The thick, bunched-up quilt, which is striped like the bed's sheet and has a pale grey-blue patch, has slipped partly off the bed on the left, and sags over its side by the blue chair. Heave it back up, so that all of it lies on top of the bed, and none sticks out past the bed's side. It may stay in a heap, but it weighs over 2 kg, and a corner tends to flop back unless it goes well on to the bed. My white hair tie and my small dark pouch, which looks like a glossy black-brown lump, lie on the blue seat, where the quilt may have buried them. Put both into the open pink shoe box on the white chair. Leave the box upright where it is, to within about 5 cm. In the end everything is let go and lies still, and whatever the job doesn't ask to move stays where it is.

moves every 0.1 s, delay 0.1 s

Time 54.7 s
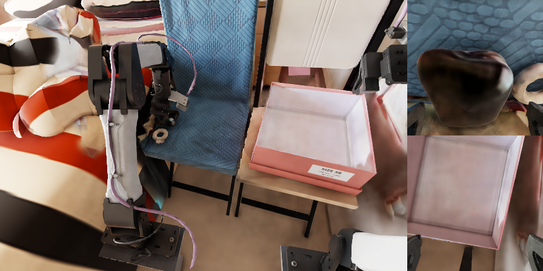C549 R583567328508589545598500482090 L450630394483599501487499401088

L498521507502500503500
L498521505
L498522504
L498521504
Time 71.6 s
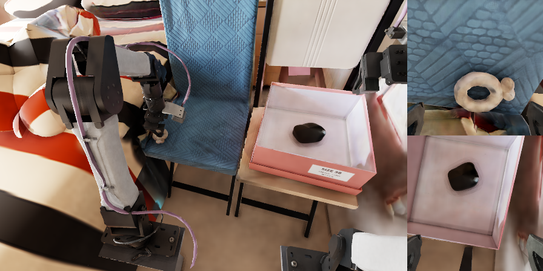C549 R583567328508589545598500482090 L449628375493600503490502401088

L488506493498502502500
L491505493498502502500
L493503493498502502500
L495503493498501502500
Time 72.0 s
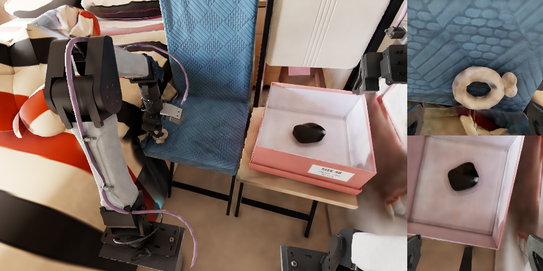C549 R583567328508589545598500482090 L448629375492600503489502401088

L495503492
L495503492
L496502493
L497500496
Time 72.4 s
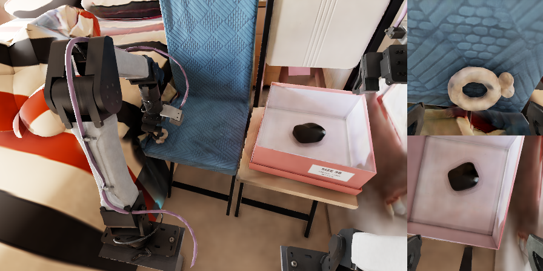C549 R583567328508589545598500482090 L447630373491600501489500401088

L498498499
L499497500
L500497500
L500498500
L500498500
L500498500
L500498500
L500498500
L500498500
L500498500
L500503499500498500500
L500509499500496499500
L499514499500496499500
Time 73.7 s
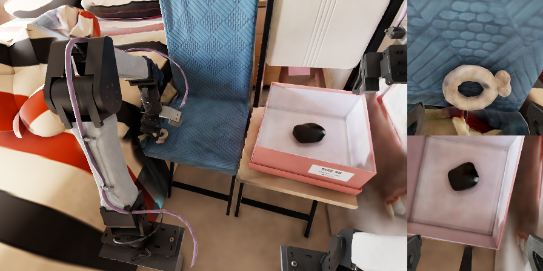C549 R583567328508589545598500482090 L446631372490600500489499401088

L499516501501497500500
L500516503
L501516504
L501516504
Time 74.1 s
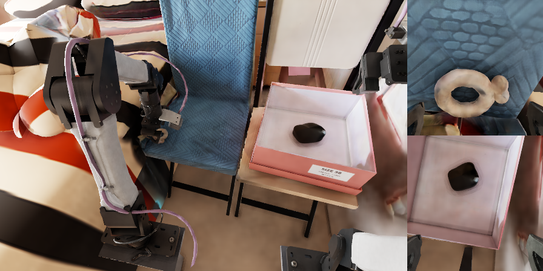C549 R583567328508589545598500482090 L445633372490600501490500400088

L500517503
L500519502
L500521501
L500518500
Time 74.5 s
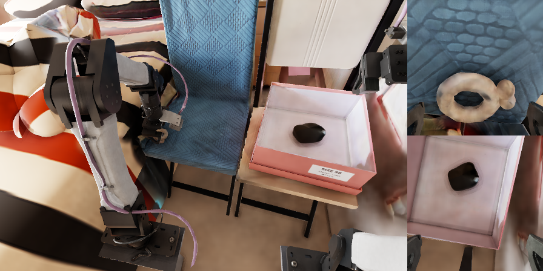C549 R583567328508589545598500482090 L445635373490599503490502400088

L500515500
L500512501
L500511501
L500511500
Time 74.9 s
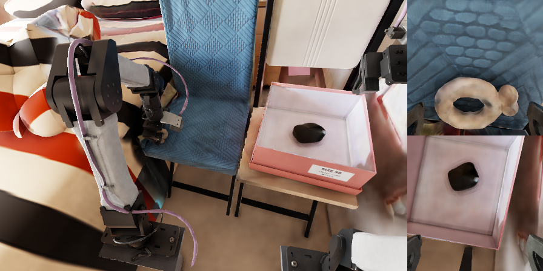C549 R583567328508589545598500482090 L445636373490599503490502401088

L500511500
L500509500
L500505500
hold
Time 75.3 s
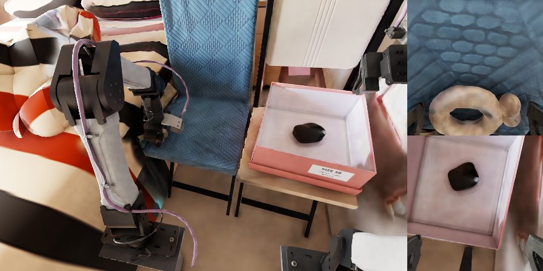C549 R583567328508589545598500482090 L445639373490600501491500400088

hold
hold
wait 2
L500500500500500500495
L500500500500500500495
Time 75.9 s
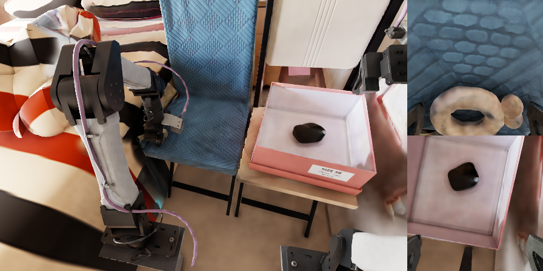C549 R583567328508589545598500482090 L445639373490600501491500400088

L500500500500500500494
L500500500500500500494
L500500500500500500494
L500500500500500500494
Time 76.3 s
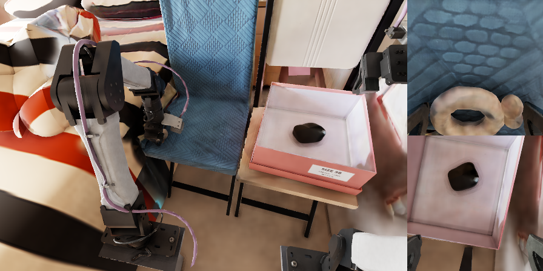C549 R583567328508589545598500482090 L445639373490600501491500400078

L500500500500500500494
L500500500500500500494
L500500500500500499494
L500500500500500500495
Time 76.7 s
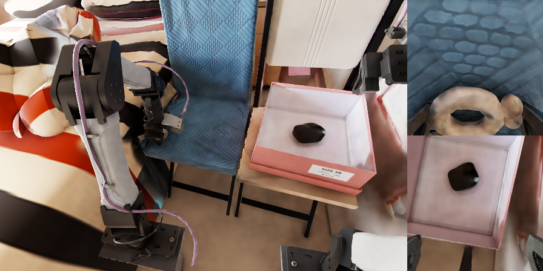C549 R583567328508589545598500482090 L445639373490600501492500400074

L500500500500500500495
L507477497500500500507
L513455495
L526437493500501499500
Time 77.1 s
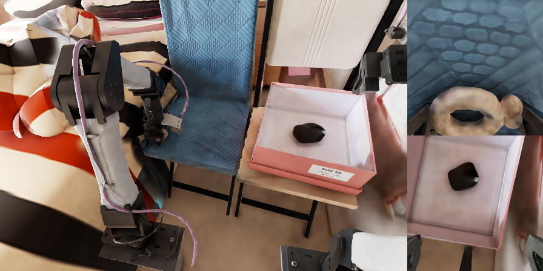C549 R583567328508589545598500482090 L445638371490599498493498400073

L538424496503501498500
L544436494504502497500
L545453489501501496500
L543467486499500496500
